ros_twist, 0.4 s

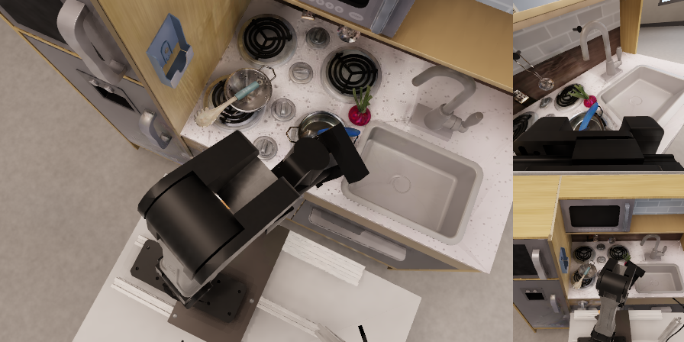R 337 -141 60, 80 -41 -44, -55 -80 -24, 30. Camera 70 -100 813, 21 10 -97, 42 -91 0

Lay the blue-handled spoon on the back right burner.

twist: {linear: {x: 0.040, y: 0.001, z: 0.017}, angular: {x: -0.21, y: -0.01, z: -0.37}}
gripper: {position: 0.030}
